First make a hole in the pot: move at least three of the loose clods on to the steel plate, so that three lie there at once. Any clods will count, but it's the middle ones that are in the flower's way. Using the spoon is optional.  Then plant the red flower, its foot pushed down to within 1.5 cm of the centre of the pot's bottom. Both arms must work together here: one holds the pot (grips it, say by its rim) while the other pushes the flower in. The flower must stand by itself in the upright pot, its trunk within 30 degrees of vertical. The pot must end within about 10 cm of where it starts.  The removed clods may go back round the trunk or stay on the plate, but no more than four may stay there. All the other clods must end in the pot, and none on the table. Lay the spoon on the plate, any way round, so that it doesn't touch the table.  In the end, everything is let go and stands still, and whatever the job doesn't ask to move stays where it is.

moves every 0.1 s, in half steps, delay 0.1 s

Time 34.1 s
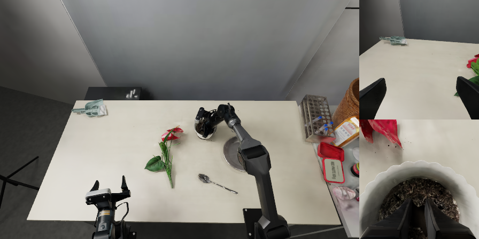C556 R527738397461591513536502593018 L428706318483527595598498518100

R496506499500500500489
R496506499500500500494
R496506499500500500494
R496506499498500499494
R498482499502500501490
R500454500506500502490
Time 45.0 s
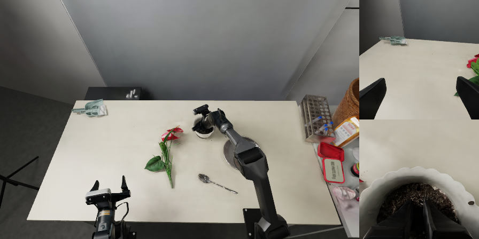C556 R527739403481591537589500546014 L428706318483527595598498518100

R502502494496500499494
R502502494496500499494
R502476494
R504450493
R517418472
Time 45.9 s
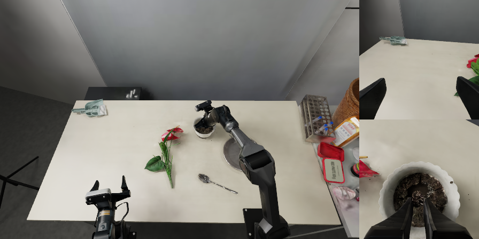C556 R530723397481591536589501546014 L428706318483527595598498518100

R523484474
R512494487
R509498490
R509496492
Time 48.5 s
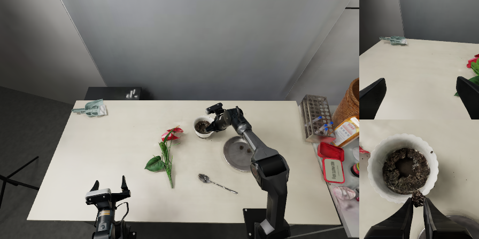C556 R545721388484593532589500545014 L428706318483527595598498518100

R630542452487500496490
R603562457489498496490
R581572467492498498490
R559582478496498499490
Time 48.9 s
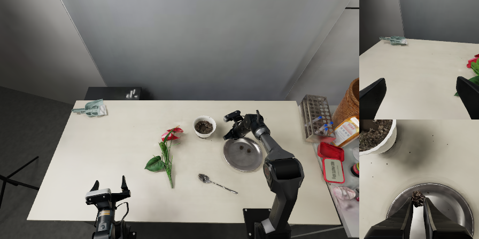C556 R566728380487596524589501545014 L428706318483527595598498518100

R546590485496500499490
R535592490 L513494506488504490460
R528592492496500499490 L526488510477510480460
R516560496 L540482519463514472468
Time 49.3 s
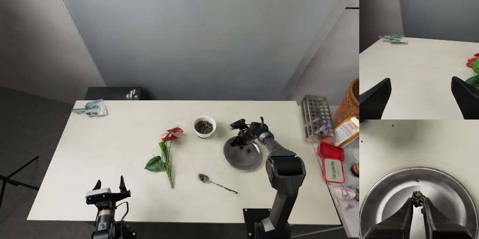C556 R574741377488597522589501546014 L428706318484531594598497517076

R506532500 L551478524456516466486
R502514501500502500514 L560482531450514464495
R502508501499502502514 L566486537445512466500
R491482508499506510510 L573496541442508472500
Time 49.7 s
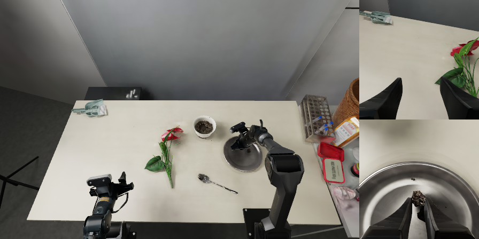C556 R575746376489597521589500546021 L436702323500555584598483511053

R481458515499510516500 L575500542440504477500
R462420528501516532500 L577512543440500486500
R448392538501522544500 L585518543438502489500
R437396548504526554500 L596532540437498495500
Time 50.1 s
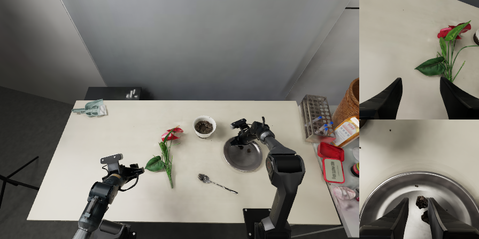C556 R572739380480595522591509541026 L449702330511579560596475515053

R432414550503528557500 L602542536435498499500
R428442551503530559500 L611558526435494507500
R430458552501530559500 L616570517437494514500
R432476552501528559500 L610572505445492516500
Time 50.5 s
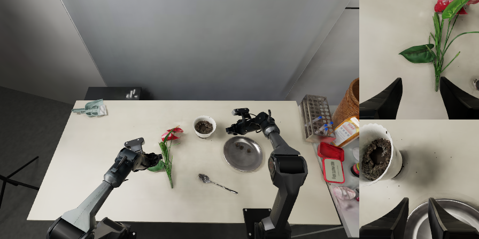C556 R561726388457585531589535528026 L467711337509596527596484523053

R433484553501528557500 L597572497452492521500
R446488546502524549500 L559546491471494514500
R457488543503520539500 L528520490485496508500
R473494527503512524500 L509502490493498502500
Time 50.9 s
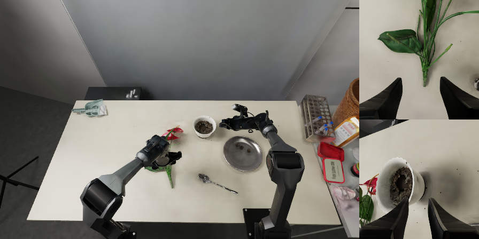C556 R551723395439570539579560515026 L481722338500600505596499528053

R483498516503506511500 L504498493
R489500507 L504500493
R492504504 L504500493
R493506502 L504500493
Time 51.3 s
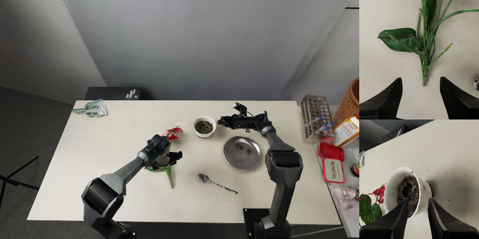C556 R549722398437565542575565512026 L481722338499600505596499528053

R494506500 L504500493
R494504500 L504500495
R494506500 L503500497
R494506500
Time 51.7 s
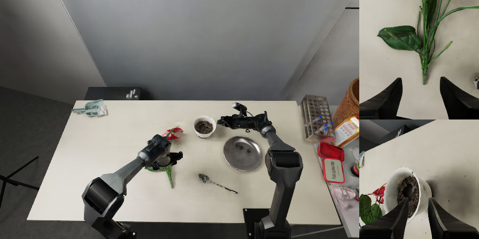C556 R549722398437565542575565512026 L481722337499600503596500528053

R496506501
R494506500
R494506500
R494506500
R485518508 L505524506
R474528515 L509548513501502503500
R471532518 L513572519
R473528521 L514584521501504503500
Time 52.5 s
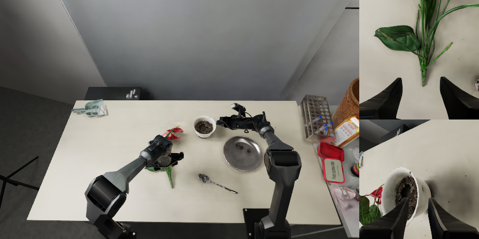C556 R548725399437565542575565511026 L482726338498600502596501528053

R475520520 L507574517
R480516519 L502560513
R481514519502500501495 L498550508
R480514519502500501495 L496546505
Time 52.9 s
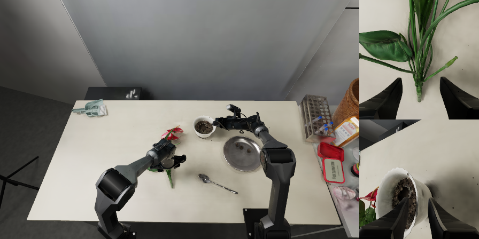C556 R544729401437565541575565512025 L484737340498600502596502528053

R485508514502500501492 L494546505
R491502510502500501492 L492546504
R495498509501500503492 L492532504
R498496508501500503493 L493518502
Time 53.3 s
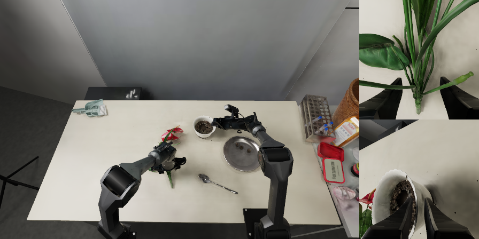C556 R542731402437566541575565512014 L485744341498600502596501528053

R496498507501500503495 L493508502
R496498505 L493506502
R497500503 L492506500
R497500503 L492506500
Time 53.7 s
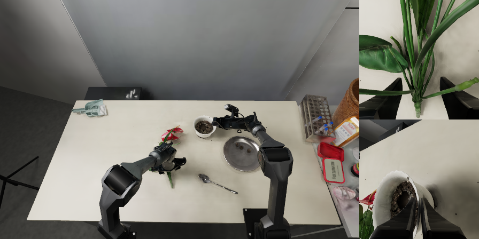C556 R542731402437565542575565512007 L485745341498600502596501528053

R499500504 L492506500
R499500504500500500495 L491504501
R499500504500500500495 L491504501
R499500504 L493504502
R497500503 L493502502
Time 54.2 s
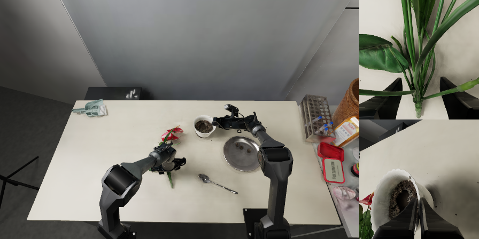C556 R542731402437565542575565512004 L484745341498600502596501528053

R497500503 L493502502
R499500504500500500506 L494504500
R499500504 L494502500
L493502502
L493502502
L493502502
L493502502
L493502502
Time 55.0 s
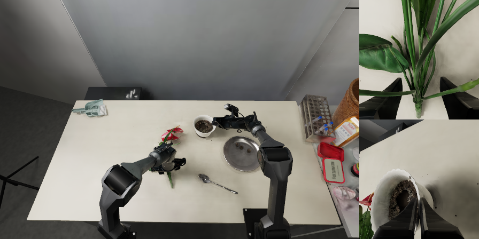C556 R542731403437565542575565512004 L484745341498600502596501528053

L495502503
L496502501
hold
hold
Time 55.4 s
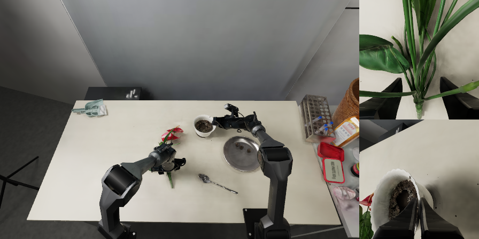C556 R542731403437565542575565512004 L484745341498600502596502527053

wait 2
L499500502502500501460
L499498502502500501460
L499498502500500500463
L500500500500500500472
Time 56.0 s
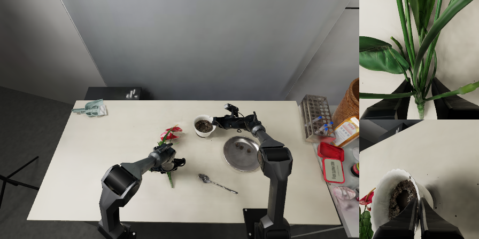C556 R542731403437565542575565512004 L483745341497600503596502526029

L503500499500500500473
L503500499498498499473
L502474501499500497490
L503446503
L516426524507508492490
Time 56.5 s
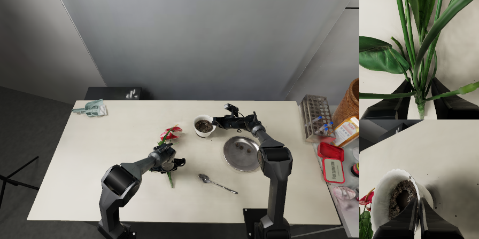C556 R542731403437565542575565512004 L483744341497600503597502526029

L528414546515514486490
L543422572525522480490
L551434587532528478490
L554438596538532480490
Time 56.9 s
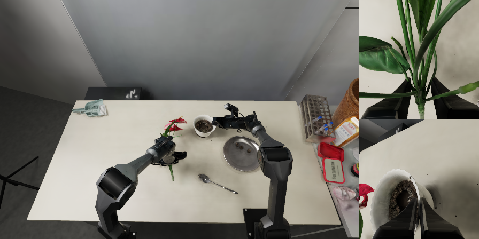C556 R542731403437565542575565512004 L487734348503599511598496517028

L554438603542532479490
L552436604545532483490
L550432603545530484490
L547426598546530487490
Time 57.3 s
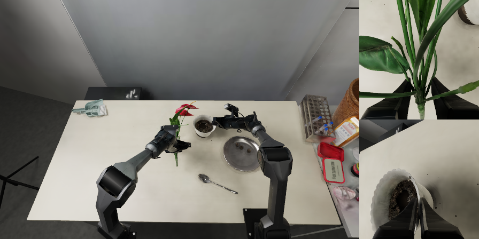C556 R542731403437565542575565512004 L494726364515594530599485496028

L545422598547530489490
L548424590549528490490
L549426584550528493490
L552430577550528493490
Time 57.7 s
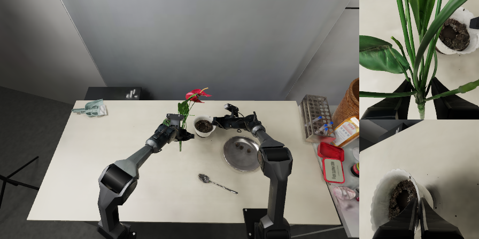C556 R542731403437565542575565512004 L501716379526584548596485475028

L553432573552528495490
L557436566553528498490
L561438561553528498490
L554442548547524498490
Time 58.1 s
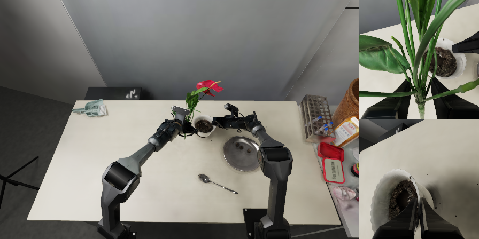C556 R542731403437565542575565512004 L508710389536569563590492457028

L549444538542520498490
L535456523528512496490
L523464513516506495490
L514472509510502495490
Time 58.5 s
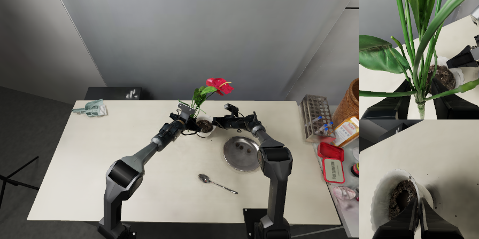C556 R542731403437565542575565512004 L514706395542558570585502448028

L512474508508502494490
L513474506506502494490
L511476505506502495490
L509476505504500493490
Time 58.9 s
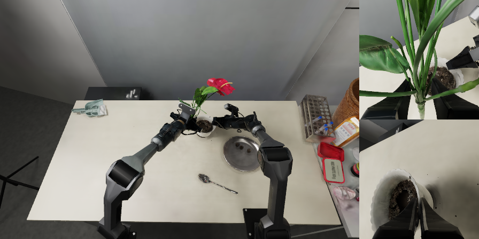C556 R542731403437565542575565512004 L514706395542557570584503446028

L508476507504498493490
L508476507504498493490
L508476507504498493490
L509476505506500495490
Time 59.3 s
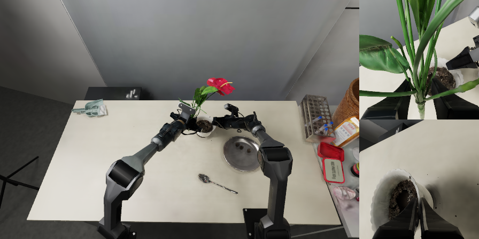C556 R542731403437565542575565512004 L514705395542557570585503447028

L509476505506500495490
L511476505504500493490
L511476505504500493490
L536470518511504491490
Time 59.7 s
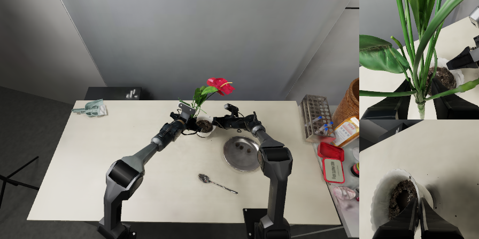C556 R542731403437565542575565512004 L514705395542557571585503447028

L561466532516506488490
L586462539522510484490
L598460541524512482490
L586482533524510482490
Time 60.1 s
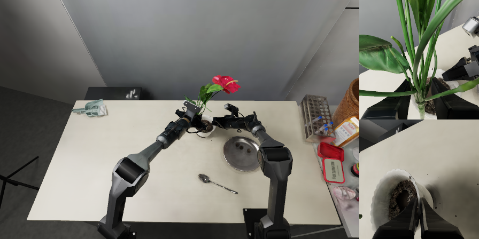C556 R542731403437565542575565512004 L523705400547551572583504444028

L570502526522508482490
L545522518517504484490
L529528513513502485490
L517524507510500488490
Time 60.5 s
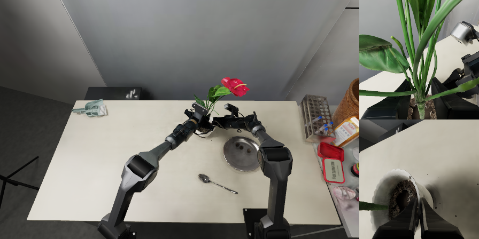C556 R542731403437565542575565512004 L533710403552542574580505440028

L511524504507500490490
L510508501506500494490
L508494500504500493490
L506484500504500495490
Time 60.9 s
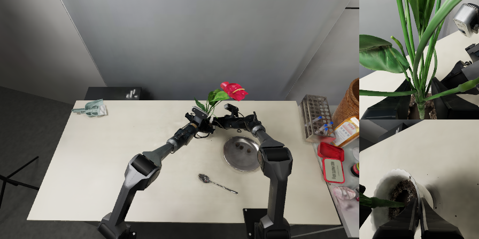C556 R542731403437565542575565512004 L533716404553539575580505440028

L506480500504500493490
L506480500504500493490
L506480500502500492490
L506478502504500495490
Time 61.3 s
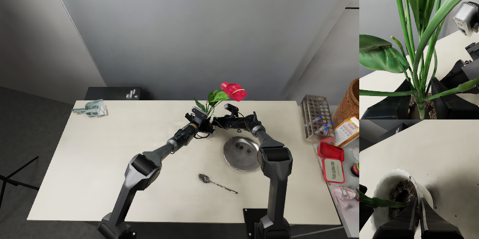C556 R542731403437565542575565512004 L533717404554539575580504441028

L506480502504500495490
L506478502504500495490
L506478502504500495490
L506480502504500495490
L506480502504500495490
L506478502504500495490
L507486504502498492490
L508492509499498489490
L508500507501498490490
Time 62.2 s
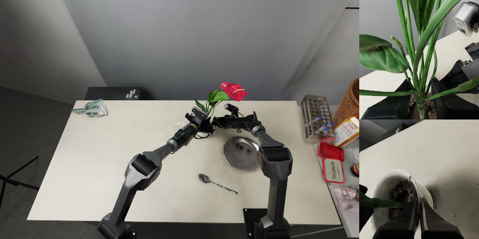C556 R542731403437565542575565512004 L533717404554539575580504441028

L506504506501498490490
L506504506504498495490
L505506504
L505514504498500499490
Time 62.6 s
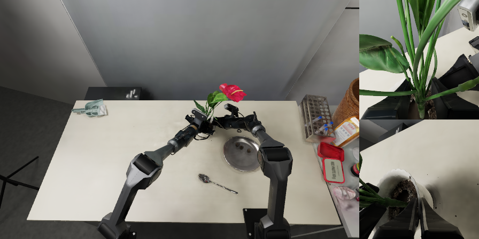C556 R542731403437565542575565512004 L534721404554539575581502441028

L507518504494500500490
L509520505491498501490
L508518507491498503490
L508514507491500503490
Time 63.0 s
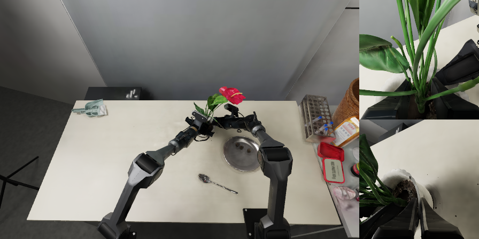C556 R542731403437565542575565512004 L534727404552544573581502441028

L509518505491500503490
L507512504493498502490
L505506504
L503506503
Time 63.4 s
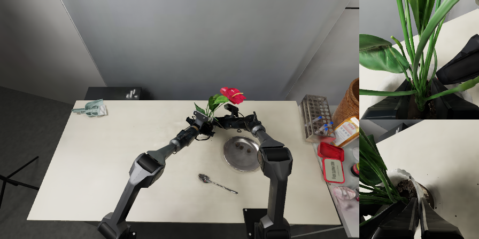C556 R542731403437565542575565512004 L534729405551548571581502441028

L504504501
L504504501
L504504501
L504504501
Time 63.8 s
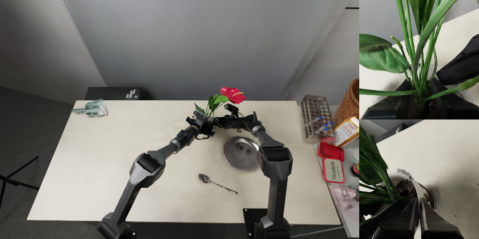C556 R542731403437565542575565512004 L534729405551548572581502441028

L504504499
L504504501
L504504501
L504504499
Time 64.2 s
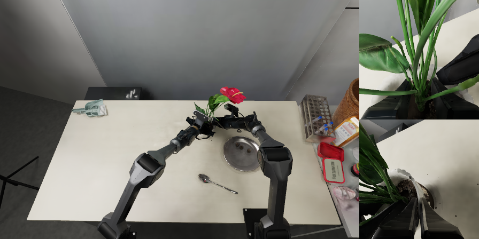C556 R542731403437565542575565512004 L534729405551548572581502441028

L504504499
L504504499
R500500500500500500518 L504504499
R500500500499500502518 L504504499
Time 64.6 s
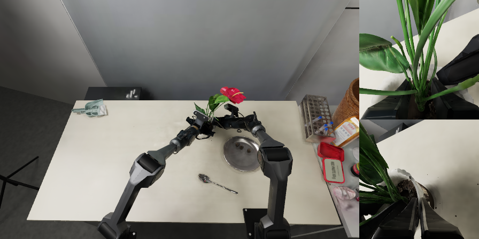C556 R542731403437565542575565512008 L534729405550548572581502441028

R502500501500500500510 L504502501
L504502499
R511490505499500510500 L504502499
R520482510498500520500
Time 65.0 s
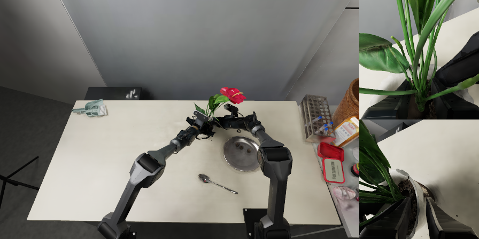C556 R541731403436565542575566512021 L534729405550548572581502441028

R545478503497500524500
R568478496499502523500
R589486471501500511500 L502496501498500499519
R601494445501496503500 L500492500498500499519
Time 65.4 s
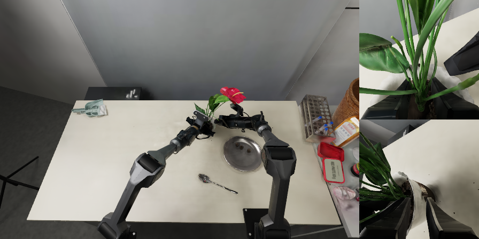C556 R548728403429558540566574510021 L534730405550548571581502442029

R577502415504482487500 L499492497498500499515
R551502396506468473500 L500488500
R511508384508454461519 L488472484
R487514379508448454519 L477454468
